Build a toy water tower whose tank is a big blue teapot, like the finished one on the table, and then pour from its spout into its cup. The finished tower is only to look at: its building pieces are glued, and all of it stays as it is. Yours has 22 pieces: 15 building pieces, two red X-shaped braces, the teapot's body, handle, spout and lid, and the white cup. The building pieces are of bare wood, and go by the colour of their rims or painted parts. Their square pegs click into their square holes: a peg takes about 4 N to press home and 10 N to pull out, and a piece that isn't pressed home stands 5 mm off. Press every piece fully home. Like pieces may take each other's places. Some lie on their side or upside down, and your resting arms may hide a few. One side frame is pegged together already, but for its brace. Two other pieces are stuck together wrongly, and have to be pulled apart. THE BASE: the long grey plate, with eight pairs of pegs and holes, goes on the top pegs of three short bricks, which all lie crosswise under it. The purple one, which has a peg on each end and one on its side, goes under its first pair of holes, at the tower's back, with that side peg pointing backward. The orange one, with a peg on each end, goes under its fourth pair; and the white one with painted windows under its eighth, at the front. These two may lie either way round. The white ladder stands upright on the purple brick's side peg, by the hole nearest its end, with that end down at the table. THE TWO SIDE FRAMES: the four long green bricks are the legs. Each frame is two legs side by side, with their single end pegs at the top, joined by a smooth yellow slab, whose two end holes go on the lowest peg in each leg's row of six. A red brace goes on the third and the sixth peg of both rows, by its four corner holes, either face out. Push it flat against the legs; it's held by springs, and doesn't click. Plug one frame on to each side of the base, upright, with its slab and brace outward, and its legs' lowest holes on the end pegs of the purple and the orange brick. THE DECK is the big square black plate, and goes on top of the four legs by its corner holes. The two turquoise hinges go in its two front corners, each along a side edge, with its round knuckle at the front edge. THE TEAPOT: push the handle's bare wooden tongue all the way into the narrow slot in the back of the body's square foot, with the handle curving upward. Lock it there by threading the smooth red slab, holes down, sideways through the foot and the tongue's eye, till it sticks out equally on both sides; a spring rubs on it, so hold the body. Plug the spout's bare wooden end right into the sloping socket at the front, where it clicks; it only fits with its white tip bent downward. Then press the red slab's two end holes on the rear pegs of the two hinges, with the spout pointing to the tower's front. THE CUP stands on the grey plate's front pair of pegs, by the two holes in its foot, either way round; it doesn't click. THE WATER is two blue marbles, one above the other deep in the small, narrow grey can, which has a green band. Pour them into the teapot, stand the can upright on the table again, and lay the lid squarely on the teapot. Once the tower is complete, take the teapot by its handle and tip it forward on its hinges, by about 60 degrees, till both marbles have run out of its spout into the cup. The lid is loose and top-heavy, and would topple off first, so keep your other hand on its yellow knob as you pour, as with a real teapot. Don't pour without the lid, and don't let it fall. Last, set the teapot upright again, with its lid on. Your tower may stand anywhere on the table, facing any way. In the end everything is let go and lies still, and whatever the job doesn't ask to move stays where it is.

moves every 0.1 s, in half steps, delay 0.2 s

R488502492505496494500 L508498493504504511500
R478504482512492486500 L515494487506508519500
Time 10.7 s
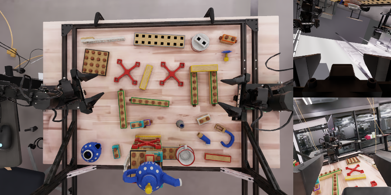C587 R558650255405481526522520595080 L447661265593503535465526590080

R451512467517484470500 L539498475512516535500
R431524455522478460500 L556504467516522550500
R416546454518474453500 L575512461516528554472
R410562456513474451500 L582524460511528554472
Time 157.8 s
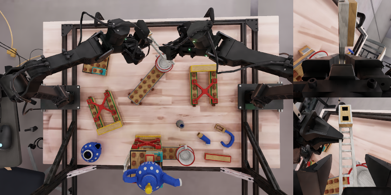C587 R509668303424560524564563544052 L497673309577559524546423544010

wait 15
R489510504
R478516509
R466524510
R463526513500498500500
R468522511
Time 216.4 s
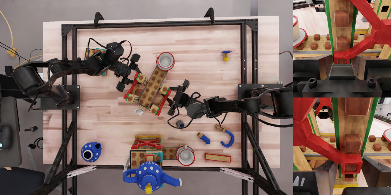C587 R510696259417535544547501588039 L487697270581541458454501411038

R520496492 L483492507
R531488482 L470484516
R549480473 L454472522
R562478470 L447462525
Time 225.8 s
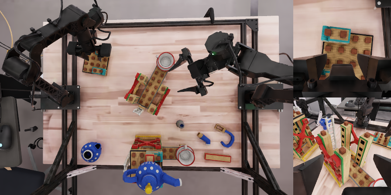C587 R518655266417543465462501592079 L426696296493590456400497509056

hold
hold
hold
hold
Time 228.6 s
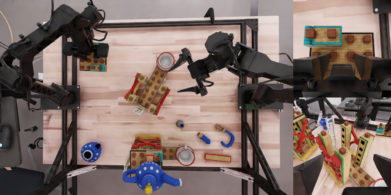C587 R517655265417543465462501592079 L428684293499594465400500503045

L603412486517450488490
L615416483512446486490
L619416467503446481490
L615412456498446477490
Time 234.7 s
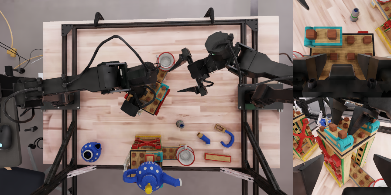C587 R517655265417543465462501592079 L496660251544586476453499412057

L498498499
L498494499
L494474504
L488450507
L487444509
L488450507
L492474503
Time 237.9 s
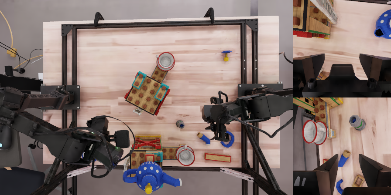C587 R557679219468584456512550586032 L454663204509597478400508495065

R619574445544526455500 L387552427525586499500
R609562464549524477500 L392546443521578497500
R598552481550522493500 L400542458519572498500
R564532492532514502500 L435524477513548497500
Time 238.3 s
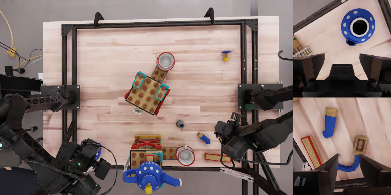C587 R581693207494598482540519589032 L432674188500600492416504553065

R537516498520508505500 L468512489507524499500
R513506500507502504500 L490504497503508499500
R504502500 L496504500
hold
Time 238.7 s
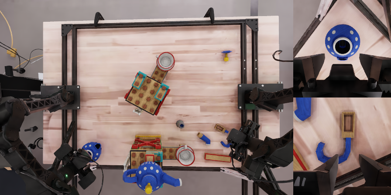C587 R593699205493600503548501588032 L420678184500600499435500576065

hold
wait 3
R497518501 L500518500
R497536501 L501536498
R498552499 L501550498
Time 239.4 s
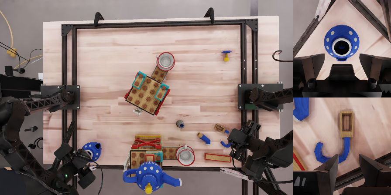C587 R593699205493600504548500588032 L420679184500600500435500576065

R497558501 L501556498
R497544501 L501544498
R498528499 L501528498
R499510497500502500468 L500512500500498500466
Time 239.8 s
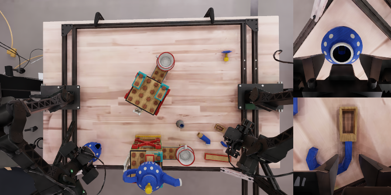C587 R592709205492600504548501588032 L420688184500600500435500576065

R501504503501502498468 L500504500500498500466
R500500500501500498481 L500502500500500500478
R500500500500500500489 L500502500500500500486
R498500499500500500489 L500500500500500500486
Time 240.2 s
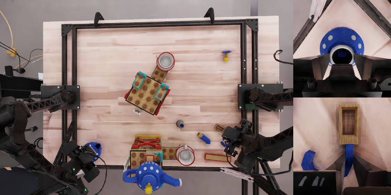C587 R592711205493600504549500587012 L420691184500600500435500576046

R500500500500500500489 L500500500500500500486
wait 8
R499484497 L512478503494494499490
R500466496 L525456508489490499490
R497424492 L544412519478482496490
R495390491 L554384531470476492490
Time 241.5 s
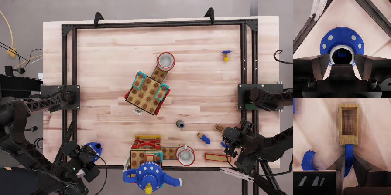C587 R592709205493600504549500587012 L422689184500600497433502574046

R492370498498502499490 L552368548466472488490
R489370508498504499490 L543368561466472488490
R458394513492514498490 L531372569468474484490
R431420513486524497490 L522376573470474483490
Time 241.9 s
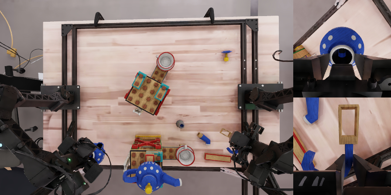C587 R591688204493600504550500587012 L432666191508597479422519560046

R406440523482532500490 L534400566470472483490
R396446531481534502490 L553420560470468483490
R389450548480534504490 L585446558471464481490
R390448560480532508490 L608460557474460481490
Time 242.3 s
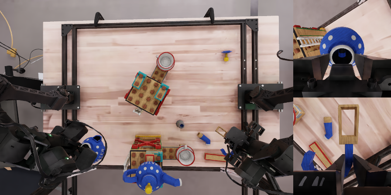C587 R576672208493600495564508576012 L439644205524590463416538537046

R396448580483534512490 L614466572477460480490
R401446592485534513490 L611464583477462478490
R410444610488534516490 L602460601479464474490
R419442619489532519490 L594458613483464471490
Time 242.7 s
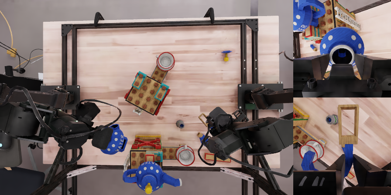C587 R554661222484598485580522557012 L460637218546578458416553506046

R437442634492532521490 L579458630487464471490
R447444643496532522490 L569456641489464472490
R469442654500532522490 L550456652494464472490
R481442660503532521490 L536456658499464470490
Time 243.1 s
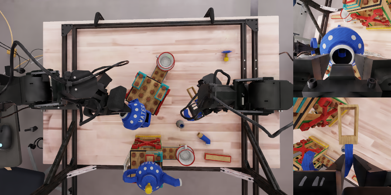C587 R539650247467593484586536535012 L478630242570563465429567478046

R503440662506532523490 L533474650503470475490
R519440665509532522490 L538492641506474483490
R536452654513530520490 L555530620510482494490
R544466642514528518490 L567556604511488501490
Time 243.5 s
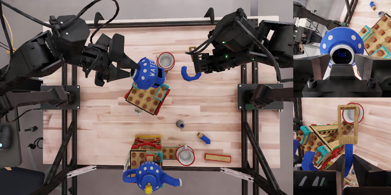C587 R537638279450587496585549516012 L487624273586549483448577463046

R531526595508518511490 L572576593512492503490
R514574558505510507490 L569584596513490506490
R505610518 L562590595513490506490
R506612501 L557596593513492506490
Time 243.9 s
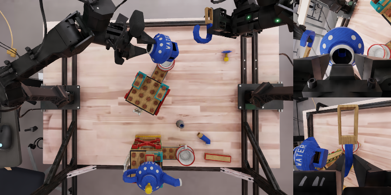C587 R544637303442581511582557506012 L500638294586551493450579464046

R505578494 L548602588513492506490
R503538495 L542604587513492506490
R501508498 L527580567509494504490
L517554546507496504490
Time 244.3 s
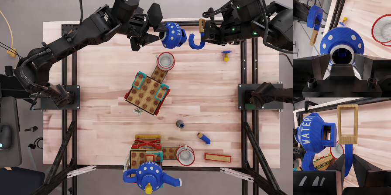C587 R545656304442581512581558505012 L510659312583556502448579467046

L506522523
L503500508
L503492499
L503492499
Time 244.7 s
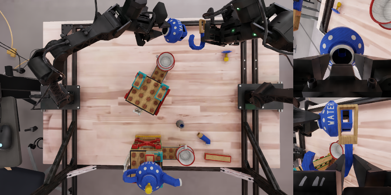C587 R545656304442580512581558506012 L513671320581558506446578469046

L502492501
L499494502
L500494500
hold
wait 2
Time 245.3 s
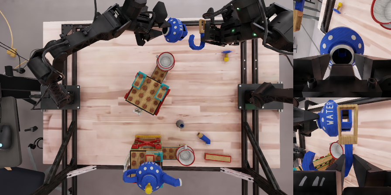C587 R545656304442580512581558506012 L513670320581558507447579469046

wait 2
R494510495496498498490
R485520490490494497490
R474538481481488497490
R464550473477482497490
R462558468474480498490
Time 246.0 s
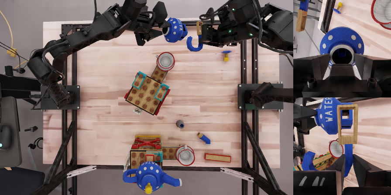C587 R543659303442581507582557505012 L513670320581558507447579469046

R462556468474482498490
R470548474476484499490
R475540483480488499490
R484524497489494499490
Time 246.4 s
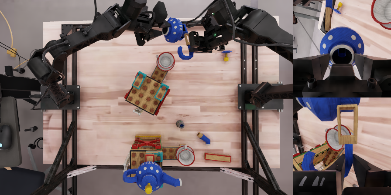C587 R536670297444581485582557505012 L513670320581558507447579469046

R491514505494498499490
R496504505
hold
hold
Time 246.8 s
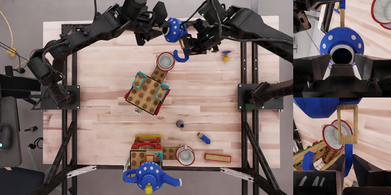C587 R533674296445580477582557505012 L513670320581558507447579469046

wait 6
R501500503
R498500508
R497500510
R497500510
R497502510
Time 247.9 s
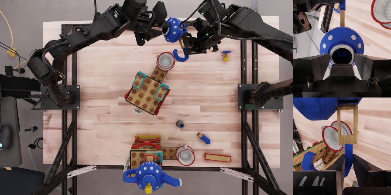C587 R533675297445580476582557504012 L513670320581558507447579469046

R497502512
R498500508
hold
hold
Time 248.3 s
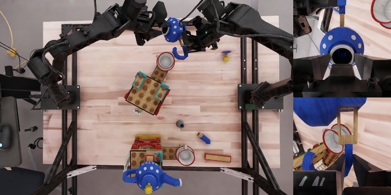C587 R532675299445580476582557504012 L513670320581558507447579469046

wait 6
R498502508500498500509
R497502516 L501500498
R496504522 L501500498
R496506522 L502500496
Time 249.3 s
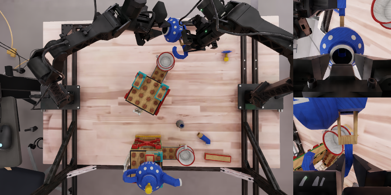C587 R532675300445580476582557505012 L513670320581558507447579469046

R496504522
R495506520 L501498498498502499490
R496504518
R497504516 L499500502
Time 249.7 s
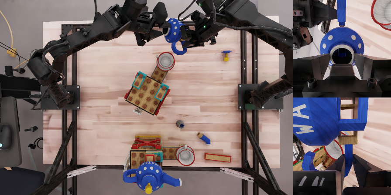C587 R531676305445580476582557505012 L513669320582558506447579469046

R497504516
R497504516 L501502503
R497504512 L501500503502498501490
R497504510
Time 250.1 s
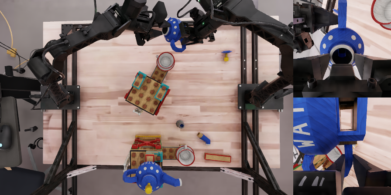C587 R530677308445580476582558505012 L513669320582558506447579469046

R498502508
R497500505
R500500500
hold
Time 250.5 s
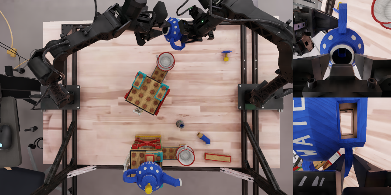C587 R530678310445580476582557505012 L513670320581558507447579469046

R499500497
R499498497
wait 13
R499500502502500501514
R500500500500500500514
R504498502500500500510
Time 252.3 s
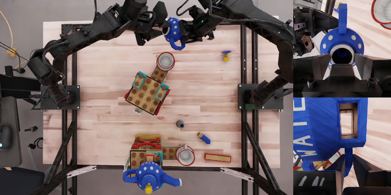C587 R530678310445580476582557505014 L513670320581558507447579469046

R504496502
R514476507
R526456511
R526452511
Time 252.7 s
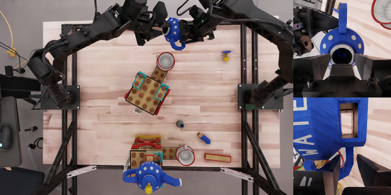C587 R530677310445580476582558505025 L513670320581558507447579469046

R523456507
R511474505
R505490503
hold
